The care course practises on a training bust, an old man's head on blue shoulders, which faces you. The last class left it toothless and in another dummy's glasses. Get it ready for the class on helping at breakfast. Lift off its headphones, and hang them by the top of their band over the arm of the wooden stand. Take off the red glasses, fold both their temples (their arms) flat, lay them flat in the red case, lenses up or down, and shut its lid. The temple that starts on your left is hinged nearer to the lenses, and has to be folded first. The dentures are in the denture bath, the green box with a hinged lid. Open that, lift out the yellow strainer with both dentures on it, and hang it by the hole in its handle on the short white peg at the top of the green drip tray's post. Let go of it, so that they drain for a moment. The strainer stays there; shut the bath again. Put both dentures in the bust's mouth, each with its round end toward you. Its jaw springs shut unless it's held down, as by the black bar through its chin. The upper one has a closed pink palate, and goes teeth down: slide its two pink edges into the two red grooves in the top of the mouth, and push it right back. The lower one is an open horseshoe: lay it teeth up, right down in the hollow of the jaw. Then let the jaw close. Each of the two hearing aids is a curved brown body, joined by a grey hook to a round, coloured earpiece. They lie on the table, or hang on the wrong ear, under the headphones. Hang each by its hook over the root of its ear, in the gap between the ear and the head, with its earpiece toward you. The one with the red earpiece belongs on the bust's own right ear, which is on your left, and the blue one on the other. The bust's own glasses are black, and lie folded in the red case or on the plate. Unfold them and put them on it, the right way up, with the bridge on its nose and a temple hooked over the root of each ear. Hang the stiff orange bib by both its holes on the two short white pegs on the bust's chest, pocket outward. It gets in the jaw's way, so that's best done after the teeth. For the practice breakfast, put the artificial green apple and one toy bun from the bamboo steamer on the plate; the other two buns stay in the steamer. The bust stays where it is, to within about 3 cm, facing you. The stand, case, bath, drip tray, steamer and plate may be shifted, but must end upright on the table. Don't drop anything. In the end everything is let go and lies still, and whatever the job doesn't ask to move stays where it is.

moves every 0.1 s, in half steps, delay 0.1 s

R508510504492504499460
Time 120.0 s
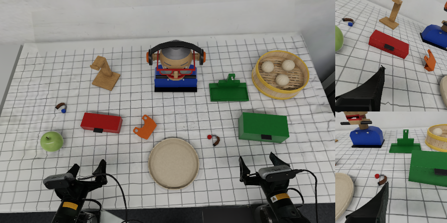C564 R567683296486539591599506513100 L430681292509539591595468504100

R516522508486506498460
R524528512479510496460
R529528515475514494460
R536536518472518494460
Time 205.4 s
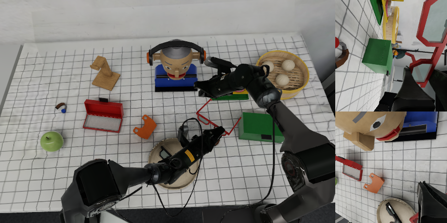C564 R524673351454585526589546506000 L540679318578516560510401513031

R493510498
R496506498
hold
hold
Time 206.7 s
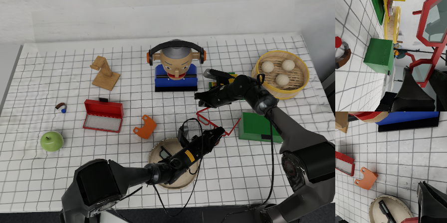C564 R525683346454586522589546508000 L540680318578517560511402513031

R540486457 L500494500
R532484453 L500496500
R521484451 L498496501
R513484455 L498496501
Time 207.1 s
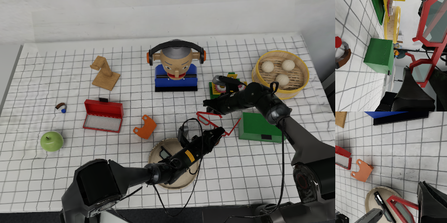C564 R532682338454586523589546508000 L540680318578517560511402513031

R507486460 L500496500
R501486462
R498488474
R499488486
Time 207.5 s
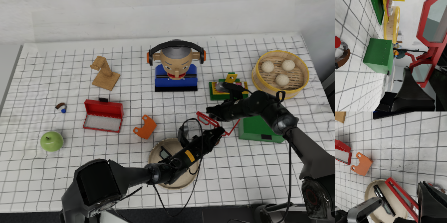C564 R533681332454586523589546508000 L540680318578516560511401513031

R521476501
R542464508
R563460500
R577460489
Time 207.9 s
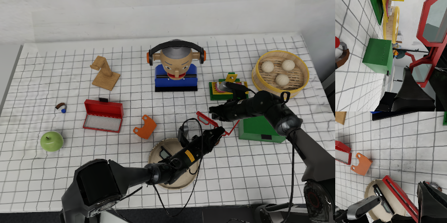C564 R535680332454585524589546507000 L540680318578516560510401513031

R581470474502496499500
R579478465
R563488464
R555502463
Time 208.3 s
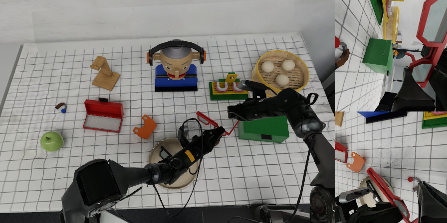C564 R550676330455585525589545508000 L540680318578516560510401513031

R551510461
R533522467
R513530477
R485520497
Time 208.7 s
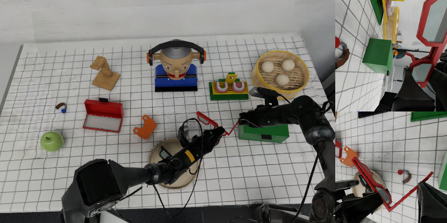C564 R557678326454586524589545508000 L540680318578516560510401513031

R471508515
R457498523
R447496523
R446490519
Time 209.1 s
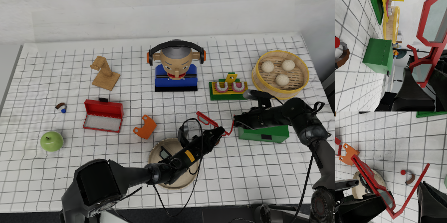C564 R552682326454586523589545510000 L540680318578516560510401513031

R447488513
R466490508
R474492502
R475492497
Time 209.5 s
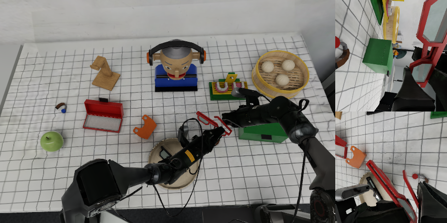C564 R544681327453585523588546509000 L540680318578516560510401513031

R483492498
R492492499
R498492501
R505488506
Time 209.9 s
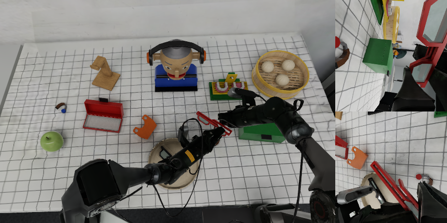C564 R541681327453585523588546508000 L540680318578516560510401513031

R510486513
R512484516
R514486515
R515490513
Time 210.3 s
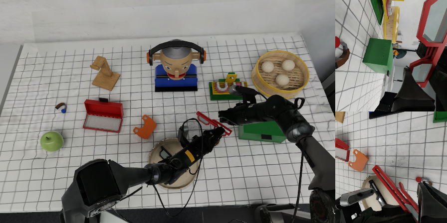C564 R542679329453585525588546508000 L540680318578516560510401513031

R516490511
R516490511
R512492506
R510494503
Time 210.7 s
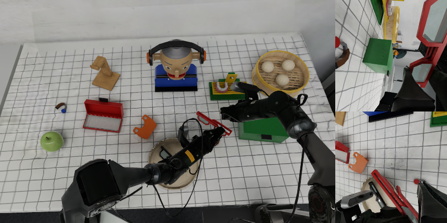C564 R543678331453585525588546508000 L540680318578516560510401513031

R507496500
R506496498
R506496498
R506496498
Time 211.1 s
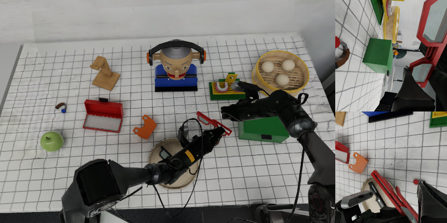C564 R544678332453585525588546508000 L540680318578516560510401513031

R504498499
hold
hold
hold
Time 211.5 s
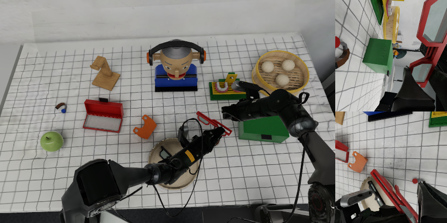C564 R544678331454585524589546509000 L540680318578516560510401513031

hold
R512476493 L470502503488496504500
R526454488 L439506506476492511500
R525454486 L438512507476492511500
R513466490 L427520510471490515500
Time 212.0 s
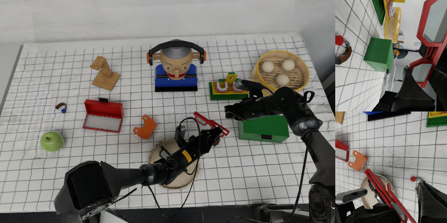C564 R547675331454586523589546509000 L536678317577521560512402518031

R502482493 L419524512467488516500
R500490497 L430522511470488513500
R500490497 L427524516471486515500
R500490497 L419528519469486516500
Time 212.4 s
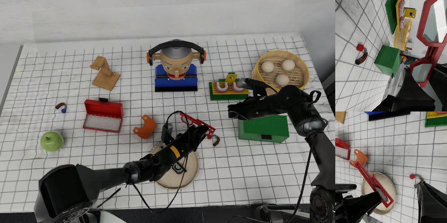C564 R548673330454586523589546509000 L525679319572534560517407532031

R499492498 L429526516474488515500
R500496500 L426528522472486516500
L421530525473486518500
L426530522476488518500
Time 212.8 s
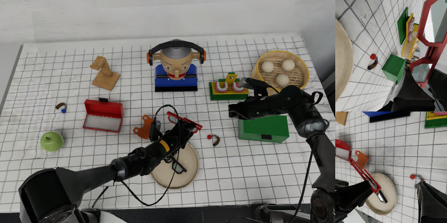C564 R548672330454585524589546508000 L515680321566546560521413544031

L421530525476486518500
L417530526475486519500
L417530526475486519500
L415526525473486518500
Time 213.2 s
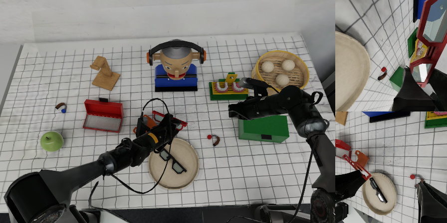C564 R548672330454585524589546508000 L501684326555561557525422558031

L416520522474486515500
L416518519473488514500
L413514511471490512500
L411512505469492509500
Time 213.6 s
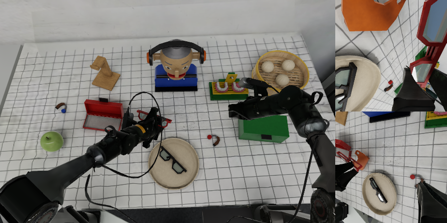C564 R548672330454585524589546508000 L487687330545572552526433570031

L417510501469492506500
L418508498466492506500
L416506496466492506500
L425504494468494504500
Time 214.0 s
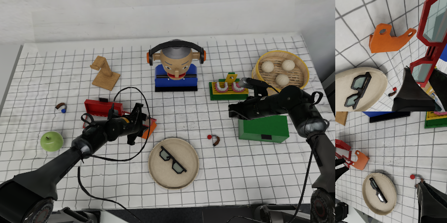C564 R548672330454585524589546508000 L475688331540581543525445579031

L422504497468494504500
L419506499466494506500
L426510499468496504500
L424520503468496507500
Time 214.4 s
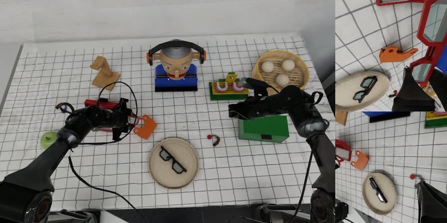C564 R548672330454585524589546508000 L461686332537588531521460589031

L419526509466494511500
L423526511469492512500
L423526511469492512500
L427526510469490512500
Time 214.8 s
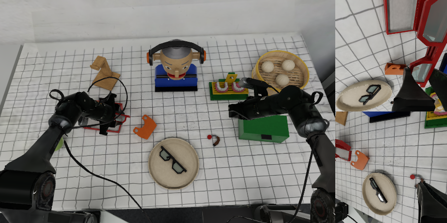C564 R548672330454585524589546508000 L449688336531593520520473594031

L436524509469490509500
L445522504473492508500
L463518498479494506500
L474524495485494504500
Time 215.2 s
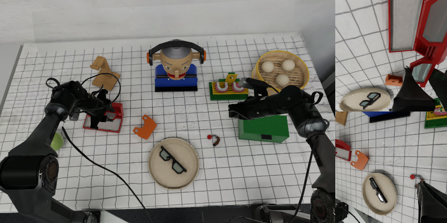C564 R548672330454585524589546508000 L440690339526596510518485597031

L481528495487494503500
L482530493488496501500
L484530495488496501500
L483528498490496503500
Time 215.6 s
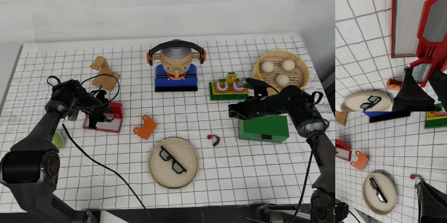C564 R548672330454585524589546508000 L438693339525597507517489598031

L483528498491496502500
L483526498491496502500
L485522497493496500500
L488518497494496502500
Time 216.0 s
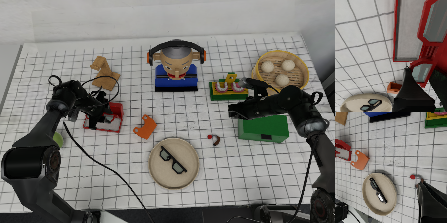C564 R548672330454585524589546508000 L436696339525597504516492598031

L489514496494498502500
L489514496494498502500
L492512496
L492512496
L493508498
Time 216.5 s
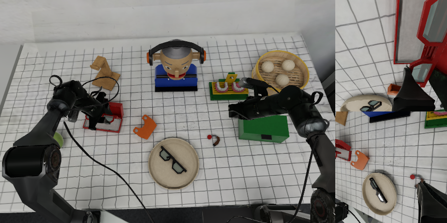C564 R548672330454585524589546508000 L436697339525597503516493598031

L496504498
hold
hold
hold
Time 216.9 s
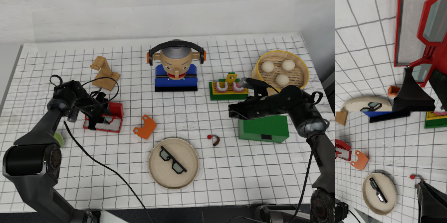C564 R548672330454585524589546508000 L435697339524597503516493599031

L497516500504500499500
L496532498506500498500
L495532496506502498500
L499532498506502498500
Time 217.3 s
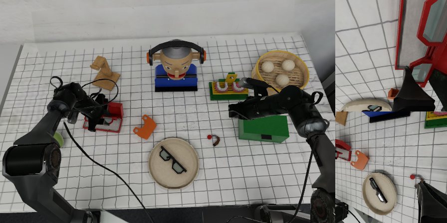C564 R548672330454585524589546508000 L434700339524597504515493599031

L502530499506502498500
L502530499506502498500
L503522500506502498500
L503518500
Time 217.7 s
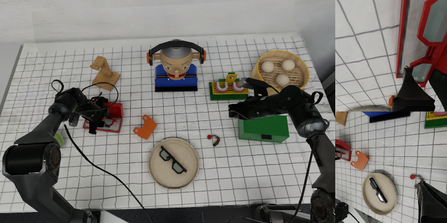C564 R548672330454585524589546508000 L433704339524597506516490598031

L504518499
L503518498
L505520496
L505520496
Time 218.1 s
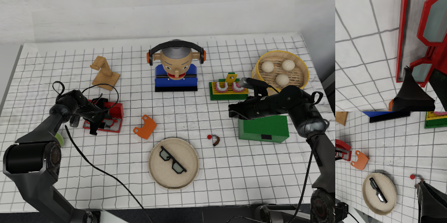C564 R548672330454585524589546508000 L433707339524597507516488598031

L505518496
L505512496
L506508498
L505504496
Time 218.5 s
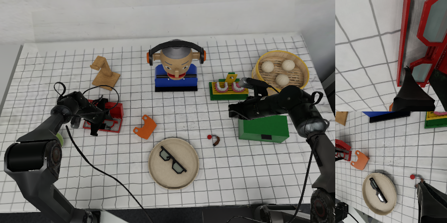C564 R548672330454585524589546508000 L433708339524597507516488598031

L505504496
L505504496
L505504496
L503504498
L503504498
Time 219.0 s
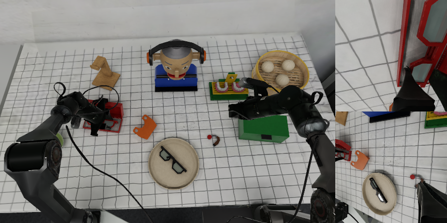C564 R548672330454585524589546508000 L433709339524597508516488598031

L503504498
L503502498
hold
hold
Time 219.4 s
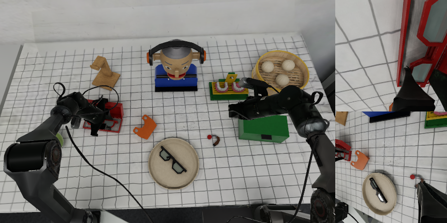C564 R548672330454585524589546508000 L433709339525597508516488598031

hold
L500502497499500498514
L500502497499500498513
L500500500500500500507
hold
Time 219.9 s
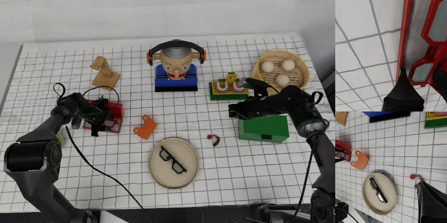C564 R548672330454585524589546508000 L434709339525596508516487598043

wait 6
L493480500
L489460499
L482430496501502502494
L478404497501504502494
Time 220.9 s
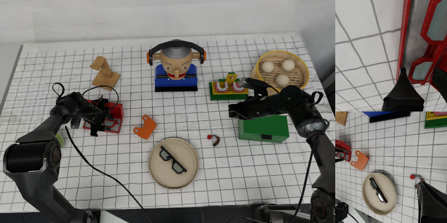C564 R548672330454585524589546508000 L433707338525596508517488598042

L484416512506516505488
L495440524510530510488
L503460533513538513488
L508468537514546515488
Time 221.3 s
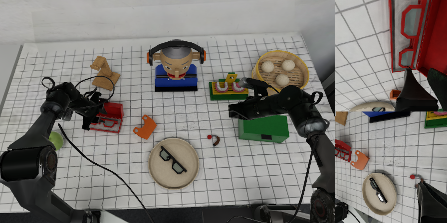C564 R548672330454585524589546508000 L431696340524597509523486596028

L512476539512548516488
L512478539512548516489
L509480538512548516492
L508480537512548516494
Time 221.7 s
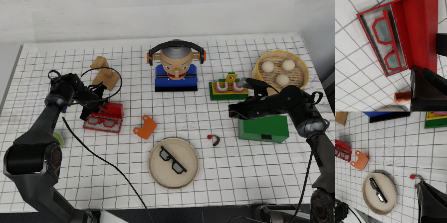C564 R548672330454585524589546508000 L432692348517598511550481585007

L505484536512548516500
L504484538512548516500
L504486538512548516500
L502486539514548515500
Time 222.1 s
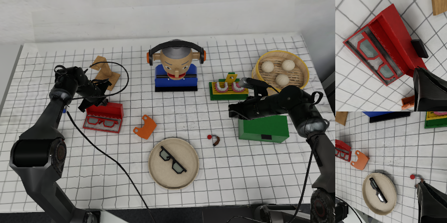C564 R548672330454585524589546508000 L432690353513598514569481570000

L502488539515548516500
L502488539515548516500
L502490542515546516500
L501490544515546516500
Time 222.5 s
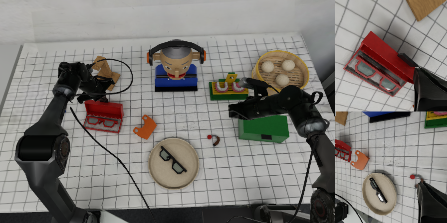C564 R548672330454585524589546508000 L432690359509598518587484546000

L502494549515546516500
L503496550515548516500
L503498553518548517500
L501500554519548515500
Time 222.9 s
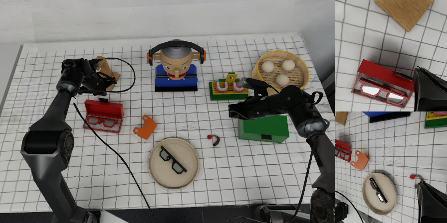C564 R548672330454585524589546508000 L431691366506598521597489522000

L503500556519546515500
L501500554518544514500
L502496542514532512500
L502500526510520507500
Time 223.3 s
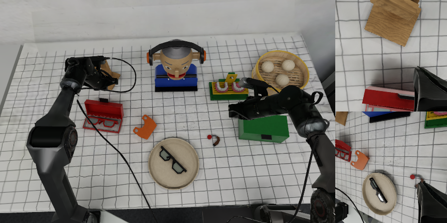C564 R548672330454585524589546508000 L431693373505596526600496496000

L501504514508512504500
L503508510508508501500
L502512506507506502500
L501512504506506501500
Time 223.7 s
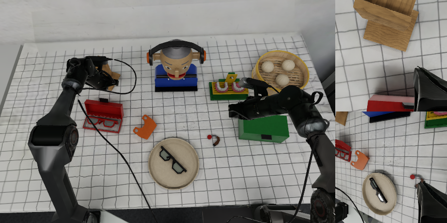C564 R548672330454585524589546508000 L431695374505596528599498490000

L501508504506506501500
L501504504506504501500
L502498506506502501500
L500494507
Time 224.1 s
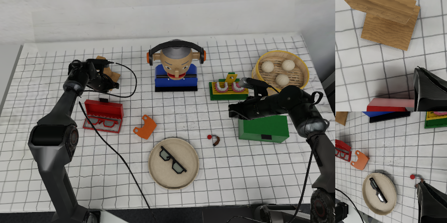C564 R548672330454585524589546508000 L431698374504596528599499487000

L500490507
L500490507
L502490506
L500490507
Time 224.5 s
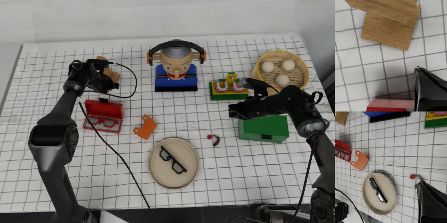C564 R548672330454585524589546508000 L431699374504596529599500487000

L502490506
L501490504
L500492503
L501494502
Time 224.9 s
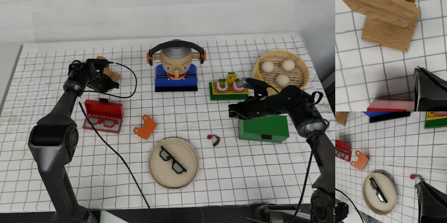C564 R548672330454585524589546508000 L431698374504595530599500487000

L501496502
hold
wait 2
L500518493
L498538484
